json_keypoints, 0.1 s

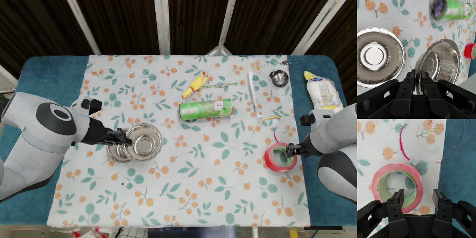R 429 -415 74, 0 1 -100, 5 -100 -1, 48. L 416 173 140, 3 -63 -78, 4 -78 63, 9. Camera 199 -12 850, 40 2 -92, 6 -100 0
{"right": {"points": [429.1, -416.3, 194.3, 426.9, -380.8, 74.7, 430.3, -449.0, 73.9]}, "left": {"points": [412.3, 247.9, 233.1, 416.5, 161.6, 148.7, 415.4, 183.7, 130.7]}}

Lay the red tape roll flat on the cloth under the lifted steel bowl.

{"right": {"points": [430.5, -417.3, 185.2, 428.8, -382.2, 65.5, 432.0, -450.0, 64.8]}, "left": {"points": [412.2, 247.9, 233.3, 416.4, 165.0, 146.0, 415.6, 180.6, 133.5]}}
